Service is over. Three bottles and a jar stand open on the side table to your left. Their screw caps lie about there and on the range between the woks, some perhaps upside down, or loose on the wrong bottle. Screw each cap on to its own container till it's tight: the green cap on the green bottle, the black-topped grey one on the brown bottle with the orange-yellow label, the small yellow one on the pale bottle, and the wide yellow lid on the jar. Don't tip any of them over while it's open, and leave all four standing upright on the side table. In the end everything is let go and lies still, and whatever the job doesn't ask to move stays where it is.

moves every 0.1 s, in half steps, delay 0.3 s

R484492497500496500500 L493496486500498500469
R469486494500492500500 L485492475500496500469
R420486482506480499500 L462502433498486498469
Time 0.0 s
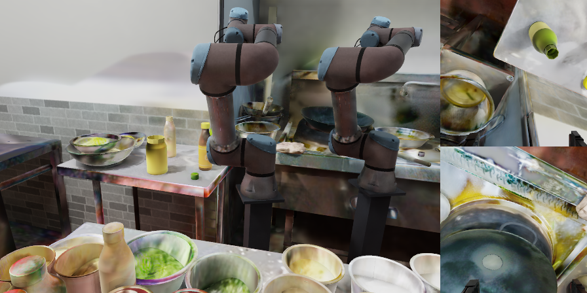C517 R670532643494589546401500487088 L510527623492586550401499487088

R375488473511468496500 L441514399496476497490
R332498465530462494500 L421534362491460492479
R300508458544458492500 L406552337486446487494
R283516453560460496500 L399564321481430482500
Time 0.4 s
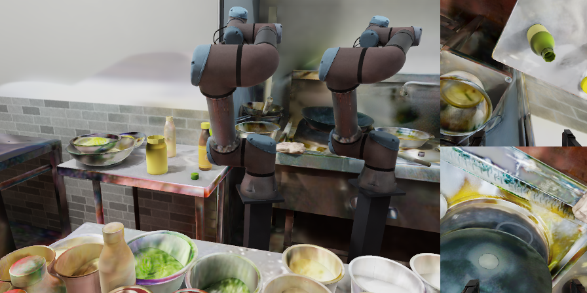C517 R665530642492588547402500483088 L507527618491586549401499484062

R273520451571460502500 L396572312478420477500
R268524448577462511500 L397578308477408473500
R266526446580460520500 L397582308477400471500
R265528443577460532500 L399592311478392469500
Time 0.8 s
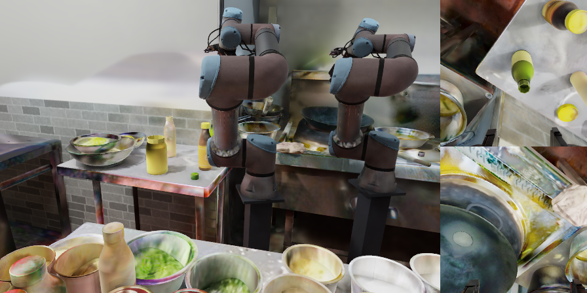C517 R644531638487580558405507469088 L497532602486589543406502465056

R267528442574460539500 L402600313480386469500
R319522448555470533500 L428580359484412476500
R323524449549470540500 L432596368487412475500
R362520456536478534500 L455572409491438482500
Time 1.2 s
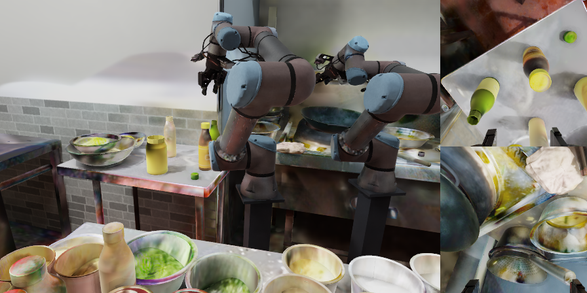C517 R613535633469553579411514456088 L483543576482595525433507426056

R356522457537476538500 L450590402492428480500
R387518463529482530500 L463570428493446486500
R361522460531478537500 L459598420493436482500
R338528454532474545500 L454624411492428480500
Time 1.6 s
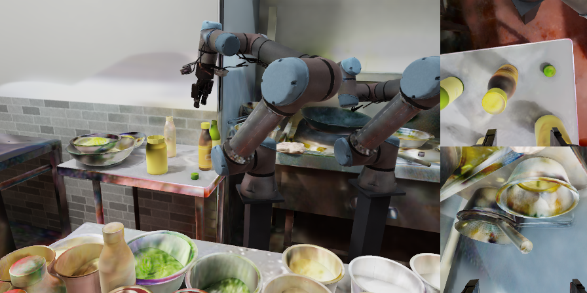C517 R593537628454531583415511449088 L475553562484598515462508408056

R326530453526470542500 L452656411491422476500
R320534450521468539500 L452682411489418473500
R350530456515472527500 L460702423491426476500
R381526464509478518500 L468712435492436478500
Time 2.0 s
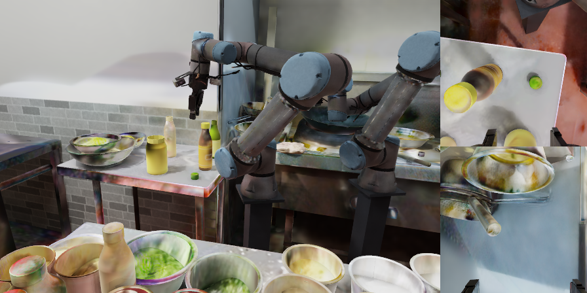C517 R579539625444515582418506443088 L471563553488599509485507401056

R421518476504484509500 L479702451493452484500
R454512485503490505500 L487690465496466489500
R475506493 L494650476497480493500
R487502495 L499616485499488496500
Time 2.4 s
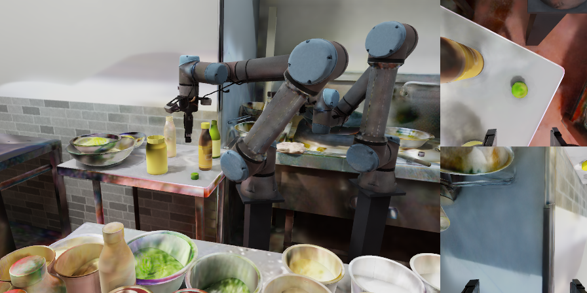C517 R559543619433501574426500433088 L465589543497600502520502402056

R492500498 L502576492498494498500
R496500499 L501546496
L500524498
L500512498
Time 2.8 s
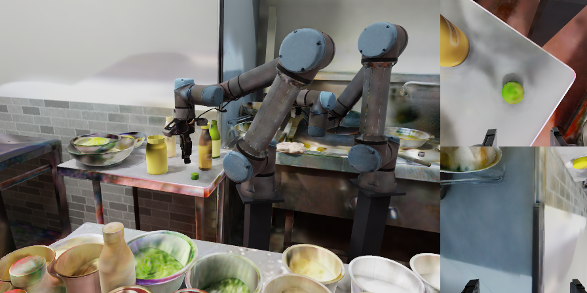C517 R556543618432500573427500432088 L464605541500600500528501404056

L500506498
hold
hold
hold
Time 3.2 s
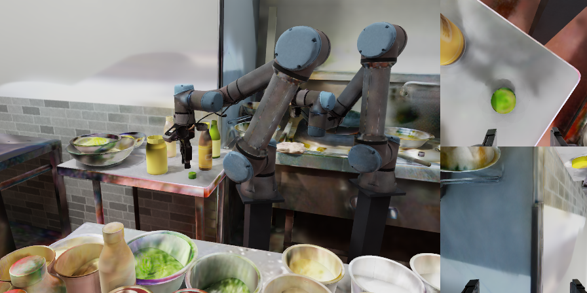C517 R556543618431500573427500431088 L464609540500600500529500404056

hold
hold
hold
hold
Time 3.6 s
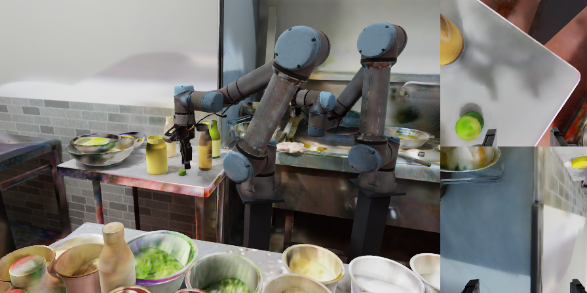C517 R556543618431500573427500431088 L464610540500600500529500404056

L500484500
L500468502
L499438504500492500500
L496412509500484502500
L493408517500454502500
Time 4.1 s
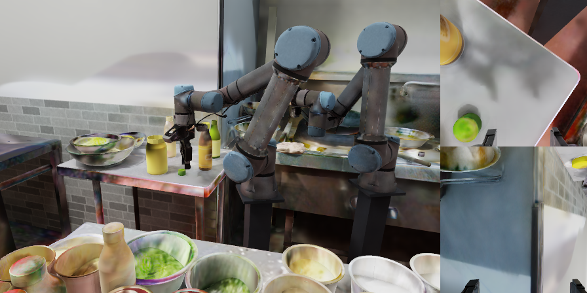C517 R556543618431500573427500431088 L464610540500600500529500404056

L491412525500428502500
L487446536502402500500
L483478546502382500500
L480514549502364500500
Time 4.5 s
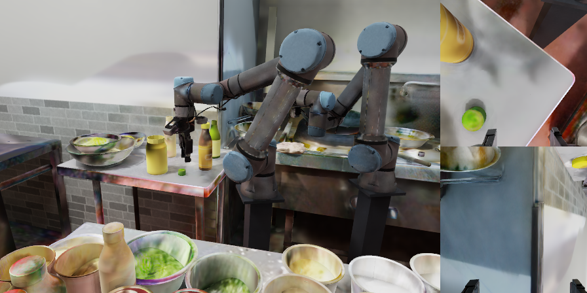C517 R556543618431500573427500431088 L464601541500600500536499407056

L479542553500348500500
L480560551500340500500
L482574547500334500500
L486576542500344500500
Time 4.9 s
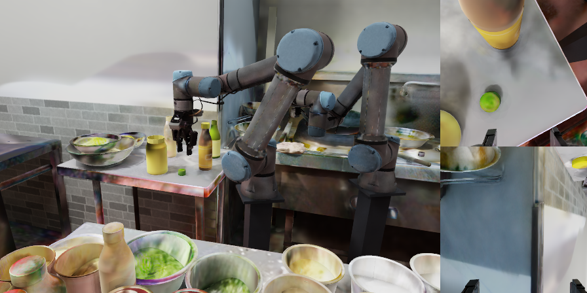C517 R556543618431500573427500431088 L462597545500600500575500433056

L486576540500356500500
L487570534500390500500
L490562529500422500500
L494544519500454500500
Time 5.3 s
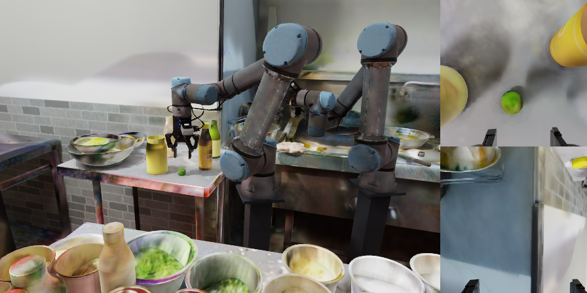C517 R556543618431500573427500431088 L460605551500600500600500493056

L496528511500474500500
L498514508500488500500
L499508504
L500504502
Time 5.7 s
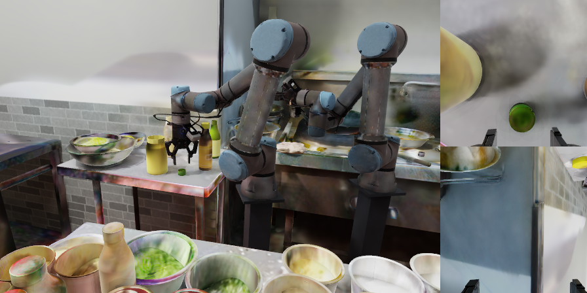C517 R556543618431500573427500431088 L458613555500600500595500532056

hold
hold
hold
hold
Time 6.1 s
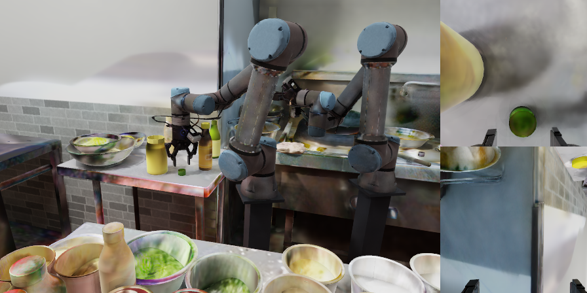C517 R556543618431500573427500431088 L458614555500600500594500534056

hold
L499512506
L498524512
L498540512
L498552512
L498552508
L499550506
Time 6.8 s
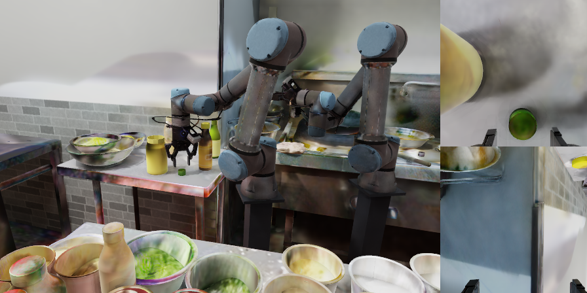C517 R556543618431500573427500431088 L458615556500600500594500534056

L500536502
L500522502
L500512500500500500460
L500506500500500500460
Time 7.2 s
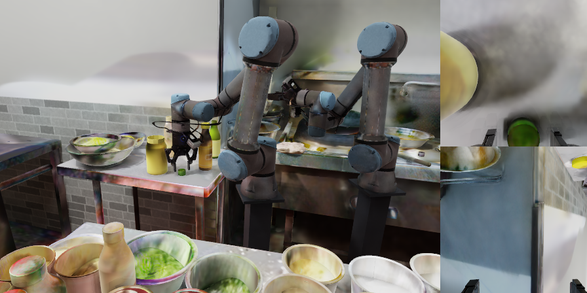C517 R556543618431500573427500431088 L458621557500600500594500534056

L500502500500500500460
hold
L500500500500500500460
L500500500500500500466
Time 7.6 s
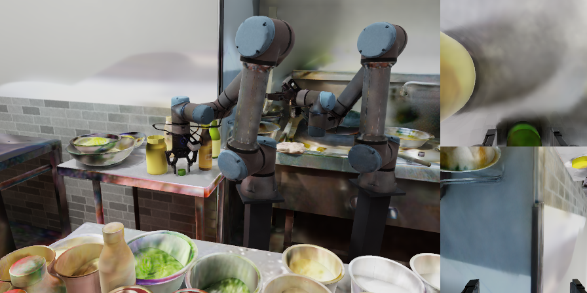C517 R556543618431500573427500431088 L458623557500600500594500534051

L500500500500500500466
L500500500500500500466
L500484500
L500468500
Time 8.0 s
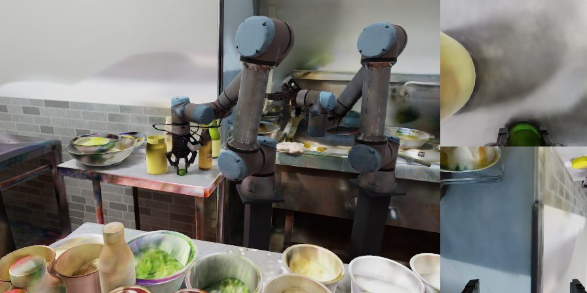C517 R556543618431500573427500431088 L458623557500600500594500534034

L500420500
L500376502
L500334502
L500304502
L500284500
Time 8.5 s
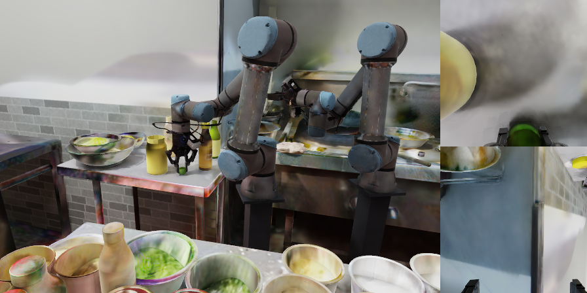C517 R556543618431500573427500431088 L458620557500600500594500534034

L500274498
L504270501
L507268505500502500490
L524294533500514500490
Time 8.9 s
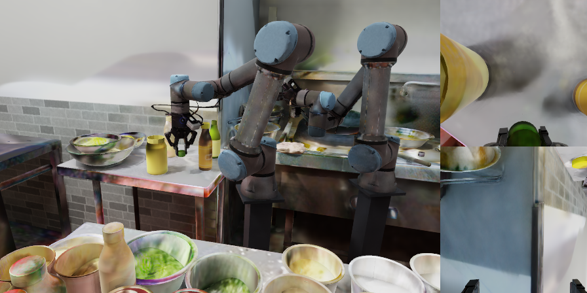C517 R556543618431500573427500431088 L457595557500600500594500534034

L541318559500526500490
L565374603502542500490
L585420637502556500490
L600462663502566500490
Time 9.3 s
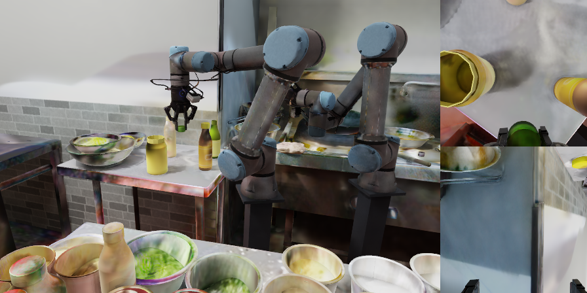C517 R556543618431500573427500431088 L458572559500600500595500532034

L611488679502570500490
L616506688500570500490
L617514690500568500490
L610524677500558500490
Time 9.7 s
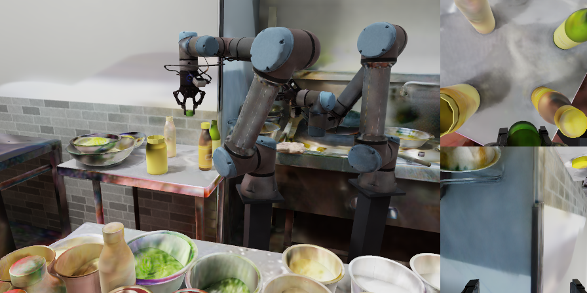C517 R556543618431500573427500431088 L467561574500600500599500511034

L599530660500550500490
L576534623502536500490
L556534589502526500490
L534526556502516500490
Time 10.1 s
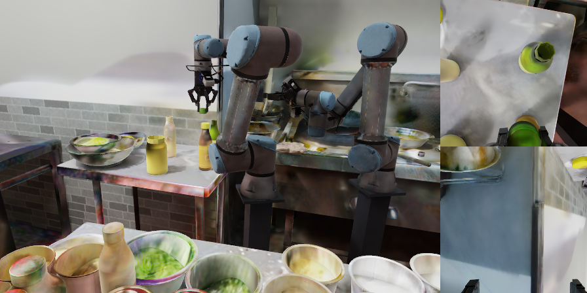C517 R556543618431500573427500431088 L480562596500600500599500483034

L520520531500508500490
L511512514
L505506507
L502502502
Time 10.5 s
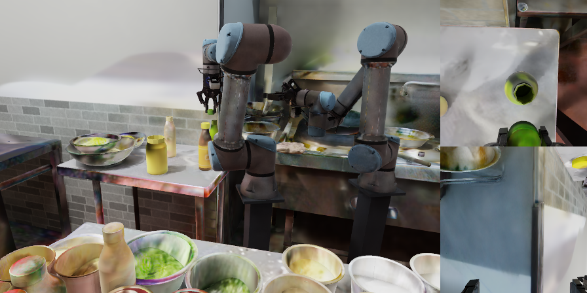C517 R556543618431500573427500431088 L488566609500600500596500471034

hold
hold
hold
L504508511
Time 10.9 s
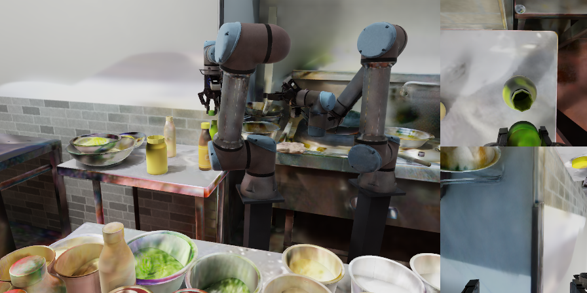C517 R556543618431500573427500431088 L489567610500600500595500470034

L509516524
L515532540
L519544551
L516550544
L512552533
L508548520
L504542511
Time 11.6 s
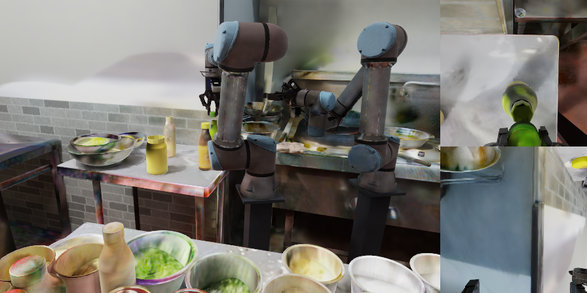C517 R556543618431500573427500431088 L491571615500600500595500470034

L503534505
L502528502
L500522500
L500518500
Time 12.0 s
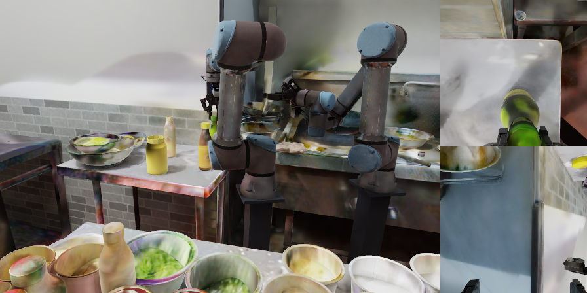C517 R556543618431500573427500431088 L492576617500600500595500470034

L500514500
L500512498
L501510494
L501510494
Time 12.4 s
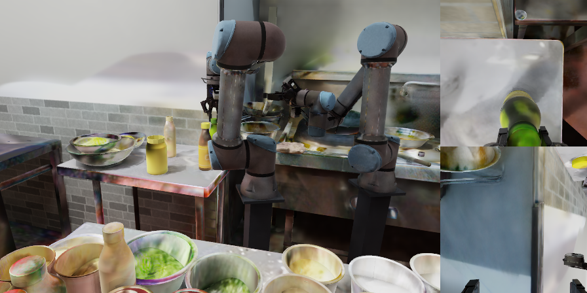C517 R556543618431500573427500431088 L492578618500600501595500470034

L501510494
L501510496
L501510496
L501510496
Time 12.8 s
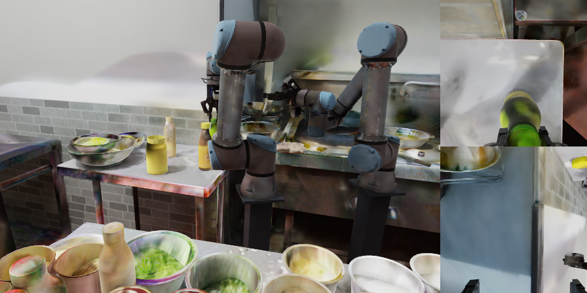C517 R556543618431500573427500431088 L492578618500600501595500470034

L501508496
L501508496
L501508496
L501508496
L501508496
L501508496
L501508496
L501502496498504500490
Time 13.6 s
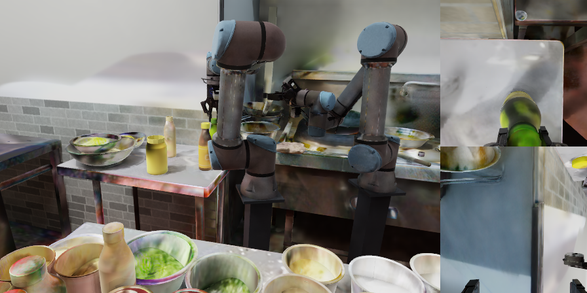C517 R556543618431500573427500431088 L492579618500600501595500470034

L501494496498508500490
L501494496498536500490
L501492496498564500490
L500494498500588500490
L500496500500602500490
L498500500500582500490
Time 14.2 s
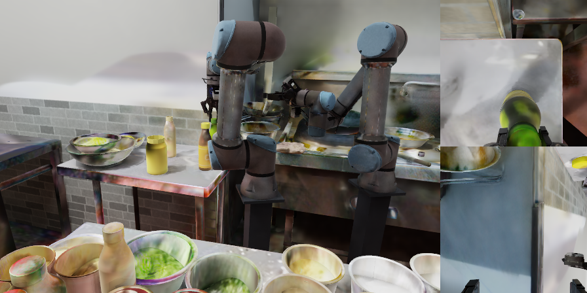C517 R556543618431500573427500431088 L492579617500600500594500465034

L498504502500556500490
L498508502500532500490
L498510500500516500490
L500508500500508500490
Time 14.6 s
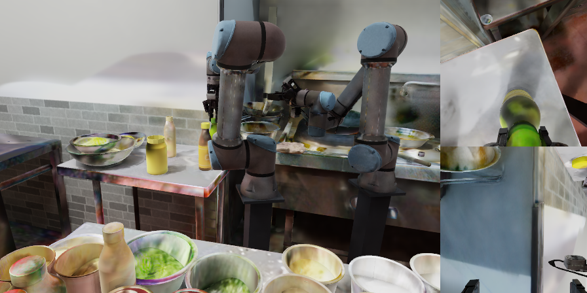C517 R556543618431500573427500431088 L492578617500600500575500434034

L500506498
L500506498
L501506496
L501506496
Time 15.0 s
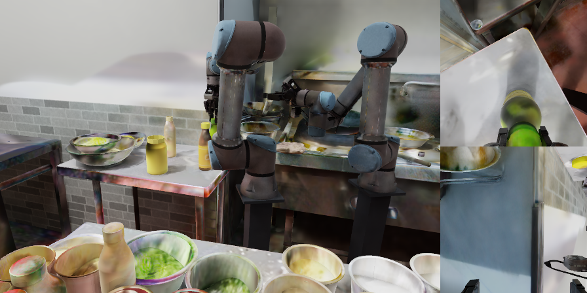C517 R556543618431500573427500431088 L492579618500600500568500426034

L501506496
L501506496
L499504496
L499504496
L499504496
L499504496
L501504496
L501504496
L501500496498504500490
L501494496498508500490
L501492496498536500490
L500492498500562500490
L500494500500586500490
L500496502500600500490
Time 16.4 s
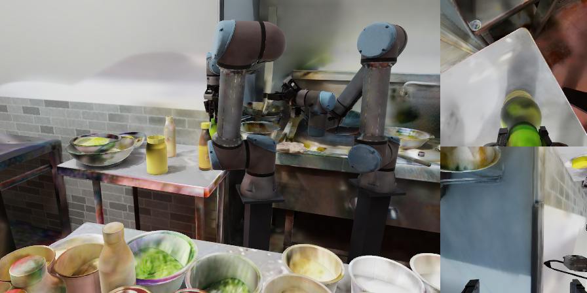C517 R556543618431500573427500431088 L492579617500600500566500425034

L500500500500582500490
L500504500500558500490
L500508500500532500490
L500510500500516500490
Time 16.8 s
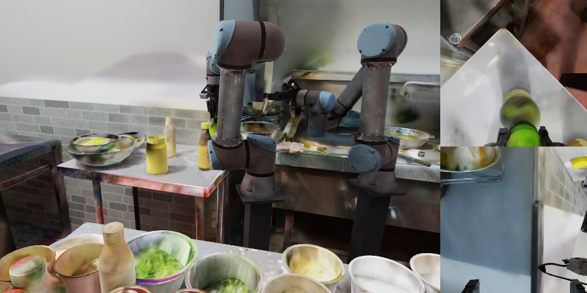C517 R556543618431500573427500431088 L492578617500600500540500408034

L500510500500508500490
L500506500
L498506498
L499506496
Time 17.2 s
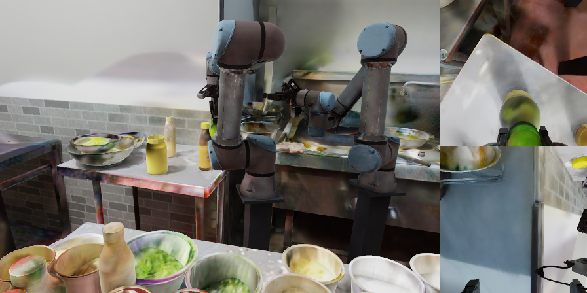C517 R556543618431500573427500431088 L492579617500600500523500403034

L499506496
L499506496
L499504496
L501504496
